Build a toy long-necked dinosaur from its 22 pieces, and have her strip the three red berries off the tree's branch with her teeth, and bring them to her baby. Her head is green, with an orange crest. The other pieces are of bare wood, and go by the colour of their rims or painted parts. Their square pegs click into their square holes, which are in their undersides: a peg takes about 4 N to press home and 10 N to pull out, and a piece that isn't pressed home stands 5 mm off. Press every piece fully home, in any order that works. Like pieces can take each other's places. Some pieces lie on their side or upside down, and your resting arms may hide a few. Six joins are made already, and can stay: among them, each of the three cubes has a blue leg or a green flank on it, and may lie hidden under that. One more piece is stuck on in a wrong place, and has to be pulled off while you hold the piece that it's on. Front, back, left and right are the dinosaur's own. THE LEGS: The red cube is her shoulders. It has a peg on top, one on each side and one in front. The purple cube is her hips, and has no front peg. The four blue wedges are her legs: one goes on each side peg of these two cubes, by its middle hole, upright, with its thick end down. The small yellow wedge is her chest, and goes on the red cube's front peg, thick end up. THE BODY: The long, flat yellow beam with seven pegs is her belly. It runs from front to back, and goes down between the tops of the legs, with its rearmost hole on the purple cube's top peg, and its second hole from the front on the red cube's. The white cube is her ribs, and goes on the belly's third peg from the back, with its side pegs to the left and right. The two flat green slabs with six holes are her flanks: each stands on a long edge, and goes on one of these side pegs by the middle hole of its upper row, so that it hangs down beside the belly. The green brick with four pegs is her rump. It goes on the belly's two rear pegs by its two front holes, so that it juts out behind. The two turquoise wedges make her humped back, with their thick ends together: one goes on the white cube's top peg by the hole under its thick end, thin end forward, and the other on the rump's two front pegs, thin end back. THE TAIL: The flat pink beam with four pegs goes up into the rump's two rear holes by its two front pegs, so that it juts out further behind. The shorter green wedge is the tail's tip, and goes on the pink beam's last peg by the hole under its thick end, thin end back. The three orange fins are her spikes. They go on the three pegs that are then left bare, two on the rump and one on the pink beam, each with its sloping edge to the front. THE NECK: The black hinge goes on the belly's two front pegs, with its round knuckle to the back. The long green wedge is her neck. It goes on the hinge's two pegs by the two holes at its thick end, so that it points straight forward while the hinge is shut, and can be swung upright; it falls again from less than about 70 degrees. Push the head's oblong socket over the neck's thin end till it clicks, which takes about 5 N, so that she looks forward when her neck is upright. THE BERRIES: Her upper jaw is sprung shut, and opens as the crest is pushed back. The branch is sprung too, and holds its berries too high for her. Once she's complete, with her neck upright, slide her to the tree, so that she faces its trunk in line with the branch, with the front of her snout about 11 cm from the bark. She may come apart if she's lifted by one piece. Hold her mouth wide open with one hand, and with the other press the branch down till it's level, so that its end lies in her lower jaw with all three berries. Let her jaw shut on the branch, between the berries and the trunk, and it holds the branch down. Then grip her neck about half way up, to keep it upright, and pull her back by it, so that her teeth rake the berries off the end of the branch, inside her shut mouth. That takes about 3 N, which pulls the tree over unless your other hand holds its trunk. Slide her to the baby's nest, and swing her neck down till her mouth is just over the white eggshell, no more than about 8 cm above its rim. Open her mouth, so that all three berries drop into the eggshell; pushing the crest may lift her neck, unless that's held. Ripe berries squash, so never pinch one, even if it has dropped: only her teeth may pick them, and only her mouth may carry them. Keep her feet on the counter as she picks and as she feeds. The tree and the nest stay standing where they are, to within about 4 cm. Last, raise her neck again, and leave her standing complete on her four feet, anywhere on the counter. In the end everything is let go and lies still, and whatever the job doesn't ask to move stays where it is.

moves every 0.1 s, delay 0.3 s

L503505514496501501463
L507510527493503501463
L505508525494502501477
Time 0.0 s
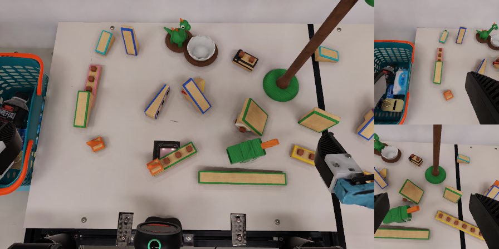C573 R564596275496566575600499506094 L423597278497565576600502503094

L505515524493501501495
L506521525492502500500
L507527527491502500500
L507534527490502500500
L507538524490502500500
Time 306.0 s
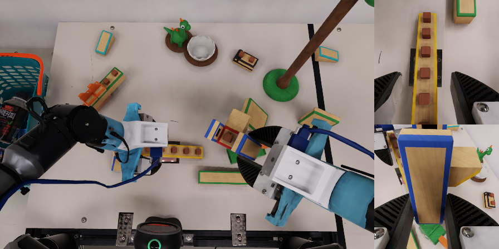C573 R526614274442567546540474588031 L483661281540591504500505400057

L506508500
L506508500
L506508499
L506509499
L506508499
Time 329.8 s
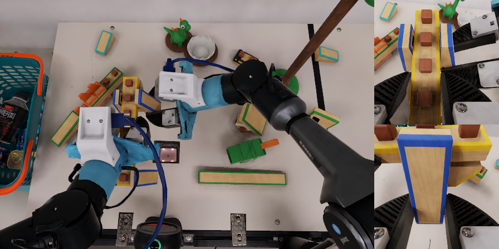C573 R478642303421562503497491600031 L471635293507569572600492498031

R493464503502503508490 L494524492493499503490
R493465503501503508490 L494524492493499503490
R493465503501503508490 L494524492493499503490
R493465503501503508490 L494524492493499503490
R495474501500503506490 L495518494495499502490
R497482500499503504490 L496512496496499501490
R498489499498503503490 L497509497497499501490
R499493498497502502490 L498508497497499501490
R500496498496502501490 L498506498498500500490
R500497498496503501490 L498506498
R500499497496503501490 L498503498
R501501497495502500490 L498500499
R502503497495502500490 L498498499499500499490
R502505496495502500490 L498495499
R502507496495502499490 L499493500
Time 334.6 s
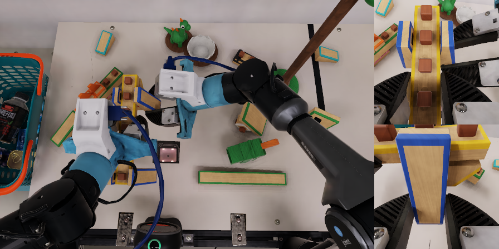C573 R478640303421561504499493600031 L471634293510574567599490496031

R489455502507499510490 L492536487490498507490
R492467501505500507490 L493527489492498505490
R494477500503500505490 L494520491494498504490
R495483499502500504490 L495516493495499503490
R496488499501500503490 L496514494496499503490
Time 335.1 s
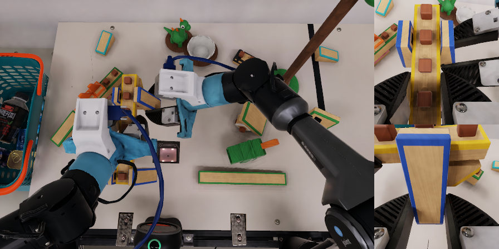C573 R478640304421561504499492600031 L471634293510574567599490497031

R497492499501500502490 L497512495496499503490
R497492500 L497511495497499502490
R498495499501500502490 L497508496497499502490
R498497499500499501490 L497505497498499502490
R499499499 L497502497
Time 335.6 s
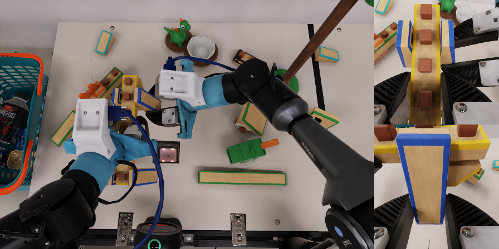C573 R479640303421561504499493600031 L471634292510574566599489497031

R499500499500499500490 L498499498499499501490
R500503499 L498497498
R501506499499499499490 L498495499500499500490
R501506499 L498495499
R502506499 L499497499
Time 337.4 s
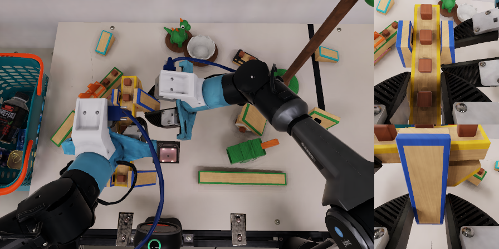C573 R478640302420560503499494600031 L471634292509575565600491497031

R501505501 L499498501
R501504501
R501504500 L500498501
R501504500
R501504500
R501504501
R501504501 L499492500
R501504501 L498485499
R501504500 L498487499
L499498498
R500496502 L501507497498501502490
R500495503 L501510497497501503490
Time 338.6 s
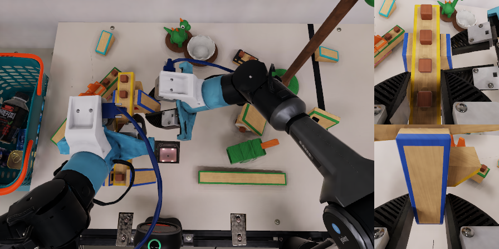C573 R478643302421562501498496600031 L470628293510573568599488499031

R499495503 L502510497497502502490
R499495502 L502510497498502502490
R499495502 L502510497498502502490
R499494502 L503510496497502502490
R499494502 L503510496497502502490
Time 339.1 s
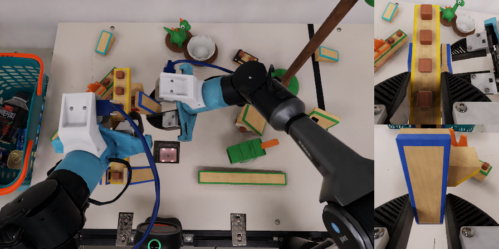C573 R479643302421562501498496600031 L469627293509573568599488499031

R499495503 L503510497497502502490
R499494503 L503510497497502502490
R499494502 L503510497497502502490
R499494502 L503510496497502502490
R499494503 L503511496497502502490
R499494503 L503511496497502502490
R499494503 L503511496497502502490
R499494503 L504511496497502502490
R499494503 L503505494500501498490
R499494502 L503498492503501494490
R499495502 L502492490506500490490
R499495502 L503489490507500489490
R500495502 L504494493505501492490
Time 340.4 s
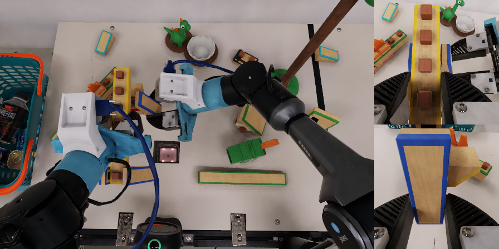C573 R479643302421562501498496600031 L469626292511571569599484500031

R500495502 L505501496502502496490
R499495502 L505506498
R499495502 L506509498
R499495502 L506510498
R499495502 L505511498
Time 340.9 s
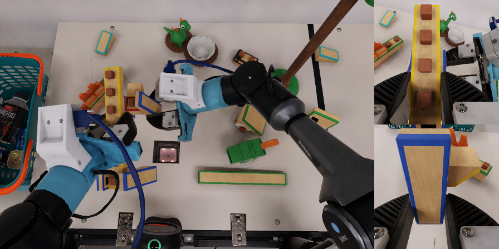C573 R479643302421562501498496600031 L469621290517565574597475500031

R499495502 L505511498
R499495502 L506511498
R499495502 L506511498
R499496502 L506512498
R500496502 L506512498499503502490
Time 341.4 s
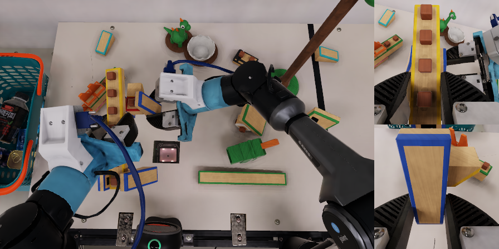C573 R479643302421562501498496600031 L469623290517565574597475500031

R500496502 L506512498499503502490
R499496502 L507513498499502502490
R499496502 L507514498
R499496502 L507514498
R500496502 L506515498499503502490
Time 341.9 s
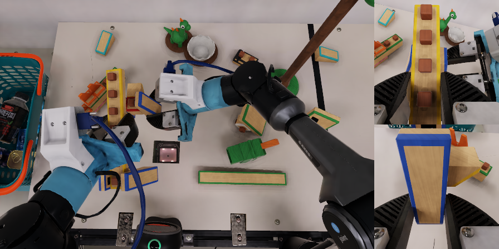C573 R479643302421562501498496600031 L469624290517565574597475500031

R500496502 L506515498499503502490
R499496502 L507515498498503502490
R499496501 L506513498498502501490
R499496501 L506512498498502502490
R499496502 L505512498498502502490
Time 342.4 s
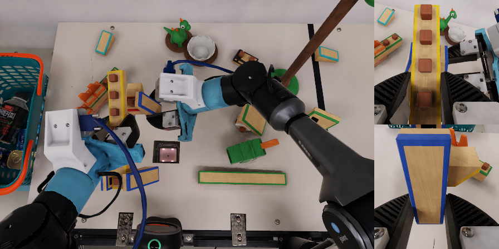C573 R479643302421562501498496600031 L469625290517564575597475500031

R500496502 L505511498499502502490
R500496502 L505511498499502502490
R500496502 L505511498498502502490
R499496501 L505511498498503502490
R499496501 L505511498498503502490
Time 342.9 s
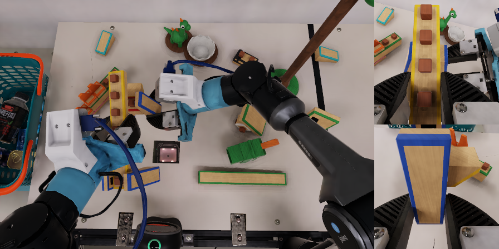C573 R479643302421562501498496600031 L470625291517564575597474500031

R499496501 L505511498498502502490
R500497502 L504511497498502502490
R500497502 L504511497498502502490
R499497501 L504511497498502503490
R499497501 L504511497498502503490
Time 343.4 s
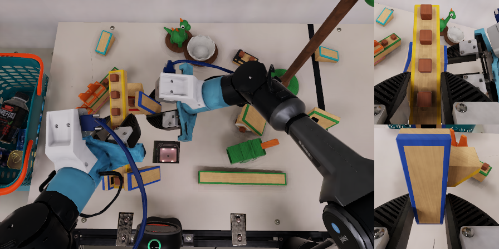C573 R479643302421562501498496600031 L470625291518564575597474499031

R499497501 L504511497498502503490
R500497502 L504511498498502503490
R500497502 L504511498498502503490
R500497502 L503510498498502502490
R500497502 L503509498
R500498501 L503509498
R500498501 L503508498
R499498501 L503508498
L503508498
R500498501 L503508498
R500498501 L503504498
R500498501 L504499498498502500490
R500498501 L503498499
R500499502 L503499500
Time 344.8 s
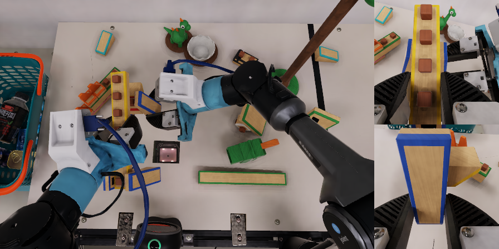C573 R478642302421562501498495600031 L471627290518565574597476498031

L502500500
L503500501
L503502501
L502503501
L502504501
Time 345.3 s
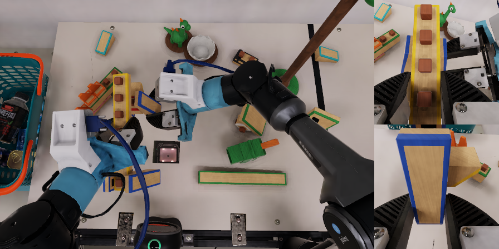C573 R478642302421561501498495600031 L471627290518566573597476498031

L501505501
L501503501
L501502501
hold
hold
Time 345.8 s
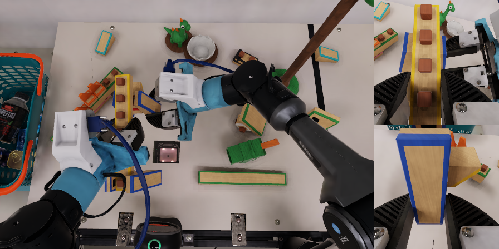C573 R478642302421561501498495600031 L471628290519566573597475498031

hold
hold
hold
hold
hold
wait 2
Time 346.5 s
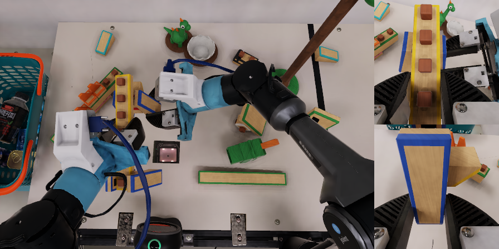C573 R478642302421561502498495600031 L472628290519566573597475498031

L500501501
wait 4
L500501501
L500502501
L500503500
L500503500
L499502500
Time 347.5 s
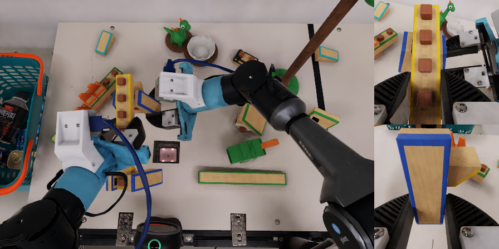C573 R478642302421561502498495600031 L472629290519566573597475497031

hold
L498501500
L498501500
L498500500
L498499500
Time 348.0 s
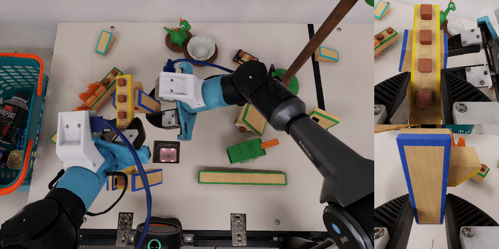C573 R478642302421561502498495600031 L471630290518566573597476498031

L498499500500500502490
L498499500
L498499500500500503490
L497499500500500504490
L497500500500499505490
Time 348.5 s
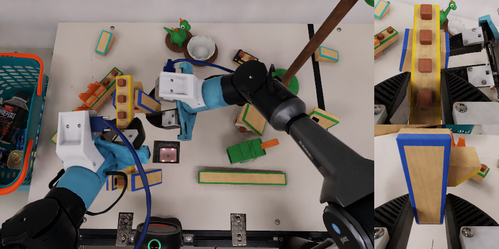C573 R478642302421561502498495600031 L471630291518566573597476497031

L497499500500499505490
L497499500500499504490
L497498500501499504490
L497498500501499505490
L497498500500498505490
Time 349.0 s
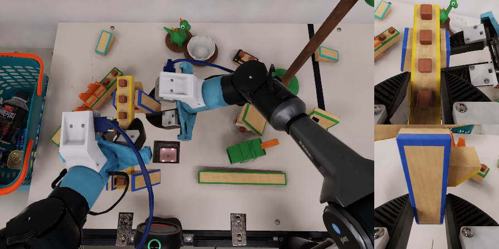C573 R478642302421561502498495600031 L471631291516567572598480497031

L497498500500498504490
L497498500500499504490
L497498500500499504490
L497497500501499505490
L498498500501499504490
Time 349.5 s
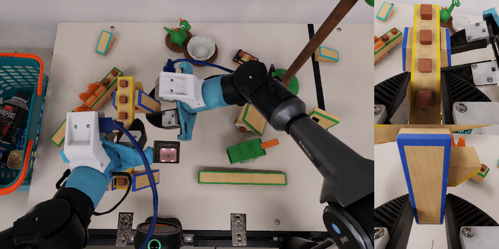C573 R478642302421561502498495600031 L471632290513568573599484497031

L499499500
L499500500
L499501500
hold
hold
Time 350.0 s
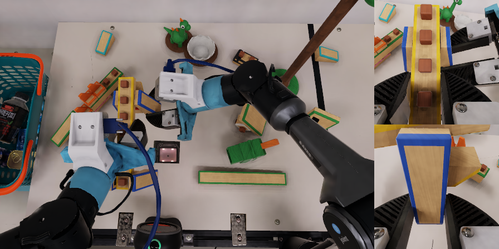C573 R478642302421561502498495600031 L471633291510568573599488497031

hold
hold
hold
hold
hold
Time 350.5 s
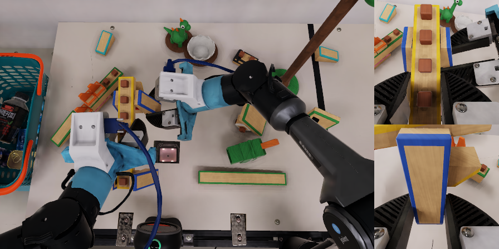C573 R478642302421561502498495600031 L471633291510567573599488498031

hold
L500501500
L501503500
L501505500
L501506500
L500506501
L500507501
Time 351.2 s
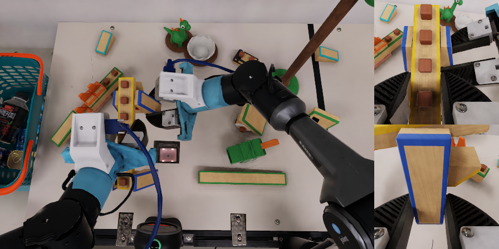C573 R478642302421561502498495600031 L471633291509567573599489498031

L500508500
L500508500
L500506501
L500504502
L500502503
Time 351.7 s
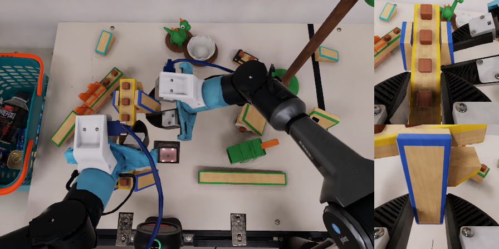C573 R478642302421561502498495600031 L471635291509567574599490497031

L500502504
L500502505
L500501505
L500501505
L500500505
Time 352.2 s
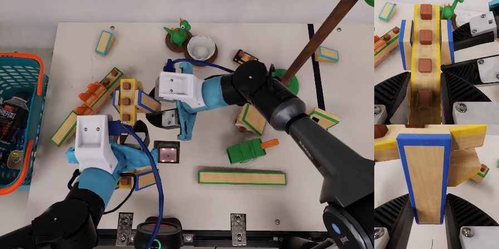C573 R478642302421561502498495600031 L471636291509567574599489498031

L500500505
L500500505
L500500504
L500499503
L500499502
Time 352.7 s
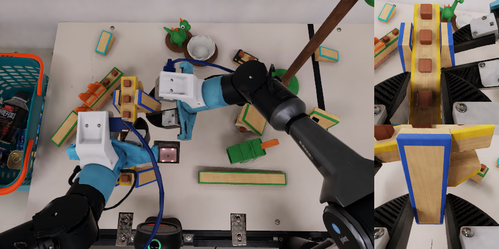C573 R478642303421561502499495600031 L471636293509567574599490497031

L499499502
L499498502496499498490
L499498502493500498490
L499497500490500499490
L498497499489501500490
R499500498 L498497498489501500490
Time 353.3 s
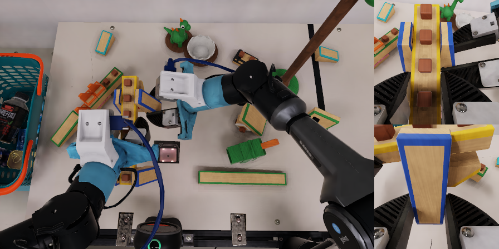C573 R479642303421561503499495600031 L471636293510569571599489497031

L498497497489501500490
R499494500501500501490 L499505497491500500490
R497489501502500502490 L499513496494499501490
R495480504504501504490 L497520494494498502490
R493470506506501505490 L495527493492498504490
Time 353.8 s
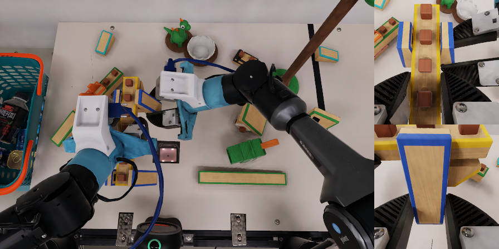C573 R479642302421561502498495600031 L471635292511578561599489496031

R491463506507501507490 L493532491491498505490
R490456507507501508490 L491536489490497507490
R488452505506502510490 L489538487489497507490
R487449504505502511490 L487539486489497508490
R488451503503503511490 L487537487489497508490
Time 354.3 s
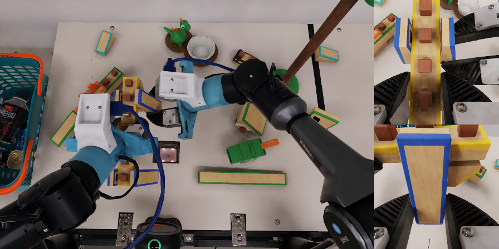C573 R479641303421562503496490599031 L472636292511579560599489497032

R488453502502503511490 L487536487489498508490
R488453502501504511490 L488535487490498508490
R488453501501504511490 L488534487490498508490
R488453501500504511490 L487534487490498507490
R488453501500504511490 L488534487490498507490
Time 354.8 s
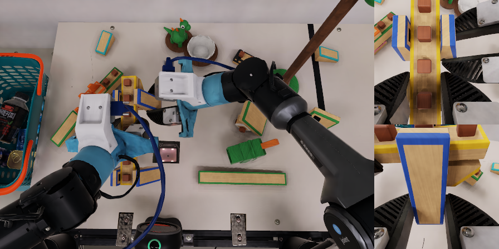C573 R479641304422562504495487599031 L472637292511579560599489498031

R491465499498504509490 L490525490492499505490
R493475498497504507490 L492517492495499504490
R494481498496504506490 L494512494496500503490
R495486497495504505490 L495509495497500502490
R496490497495503504490 L497508496497500501490
R496490497495503504490 L496508496497500502490
R497492497495503503490 L496504497498499502490
R497495496494503503490 L496501497
R498497496494503502490 L496499498499500501490
R499500496494503502490 L497496499
R499503496493503501490 L497494500500500500490
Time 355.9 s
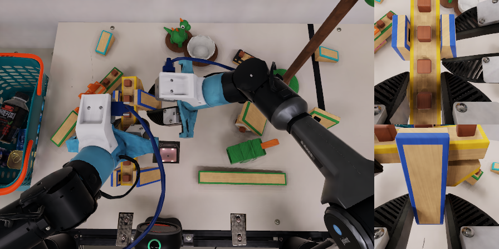C573 R479641304422562504495488599031 L472637292510580560599489498031

R500504496493503500490 L497492500
R500504497494503500490 L497492501
R500504497494503500490 L497493501
R501504498495503500490 L498493502
R501504498495503500490 L498493502
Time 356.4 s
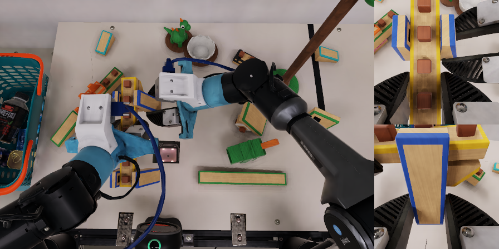C573 R478641303421562503495489599031 L471637291510580559599490498031

R501504498495503500490 L498493502
R501504498495503500490 L498494502
R501504498495503500490 L499494502
R501504498495503500490 L499494502
R501504499496503500490 L499493502
R501503500497502500490 L498493502
L498493502
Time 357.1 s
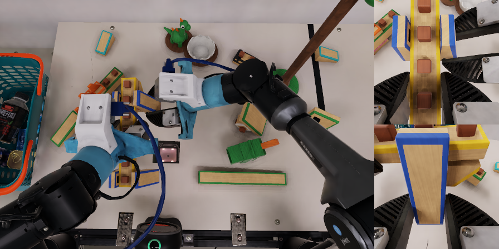C573 R478641303421562503496491599031 L471637291510581558599490497031

L498493502
L498493502
L499493502
L498493502
L498493502
R498494501500501501490 L499503500496500498490
R496486502502501503490 L499512497490501499490
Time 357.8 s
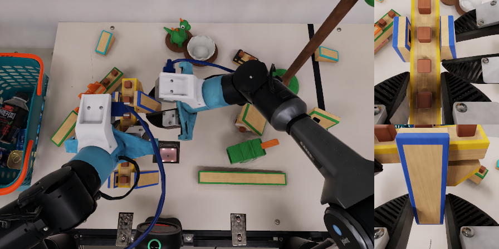C573 R478642302421562502497493600031 L471637291510581558599490497031

R494474504504501505490 L497520493488500501490
R491463506507501507490 L494529490488499504490
R488453506509499509490 L491536487488497506490
R485444506510499511490 L488542485486496509490
R484439505511499512490 L486544483486496509490
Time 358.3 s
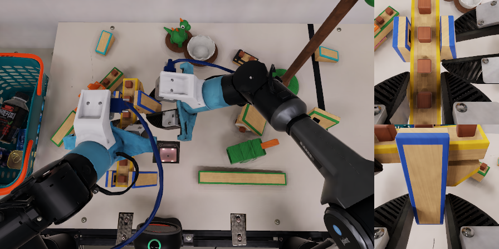C573 R479642302421562502499496600031 L471637291511583554599489495031

R482435503510498514490 L485547481485496510490
R482435502509498514490 L484546481485496510490
R482436501508499514490 L485543481486497509490
R482437500507500514490 L485542481486497509490
R482437499506500514490 L485541481486497509490
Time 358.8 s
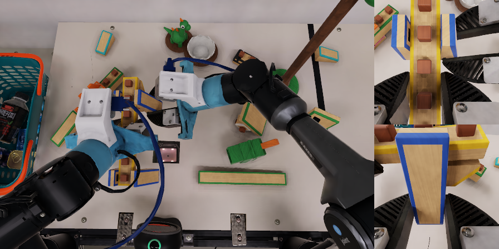C573 R479642303422563503497492600031 L472638291511583554599489497032

R482437499506500514490 L485541481486497510490
R482437499506500514490 L485541481486497510490
R485446499505500513490 L490527486490498506490
R487454499504500511490 L494514490494500503490
R489460499503500510490 L497505494497500500490
R489461499503501510490 L498506494497500500490
R491470499502501508490 L499501495498500500490
R494478499501501506490 L498496496499500499490
R495483499500501504490 L499492497
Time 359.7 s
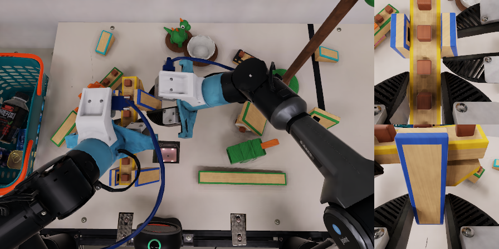C573 R479641304422562504497491600031 L471637291511583554599489497032

R496485500500501504490 L500493497499500498490
R497490500500501503490 L500496497
R499495500500501502490 L501497498
R499497500500500501490 L501497498
R500499500500500500490 L501497499
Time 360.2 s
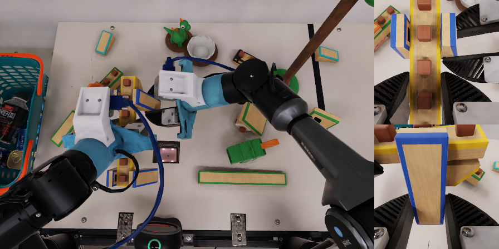C573 R478640303421561503498492600031 L471636291511584553599490496032

R500501500 L501497499
R501503500499500499490 L501497499
R501506499 L501497499
R501505500 L501496500
R501504500 L501496500
R501503501 L501496500
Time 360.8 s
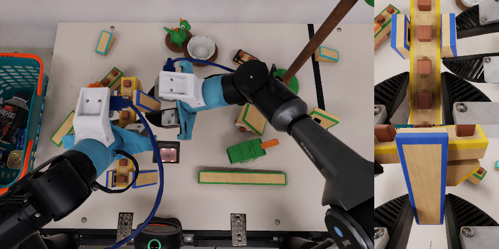C573 R478641302421561503498493600031 L471636290511584553599490496032

R501503501 L501496500
R501503501 L501496501
R500503501 L501496501
R500503501 L501496501
R500503501 L501496501
R500503501 L501496500
R500503501 L501496500
R501503501 L501496500
R501503501 L501496500
R501502501 L501496501
R498493502502500501490 L499506498495500499490
R496484504504500503490 L498515496490501500490
R493470505506500506490 L495526491487500503490
R490455507509500509490 L491537486486498506490
R487445506510499511490 L488545482484497510490
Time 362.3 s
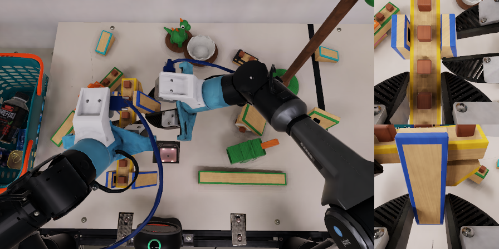C573 R478641302421561502499495600031 L471637290512586550599489495031

R483434505511498513490 L484552478482497512490
R482428504511498514490 L482554476482497513490
R482430502509499515490 L482551476483497512490
R482432499507500515490 L483547476483498512490
R482432499506500515490 L483546476484498512490
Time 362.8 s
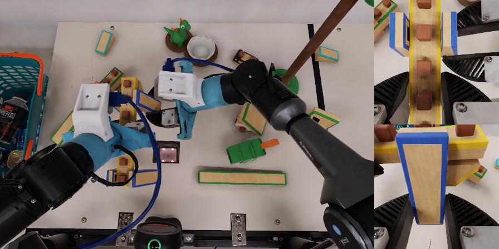C573 R478641303422562503497491600031 L471638291513587548599487497032

R482432498505500515490 L482546476484498512490
R482432498505501516490 L482546476484498512490
R482433498505501516490 L483545476484499513490
R482433498505501516490 L483545476484499513490
R482433498504501516490 L482545476484499512490
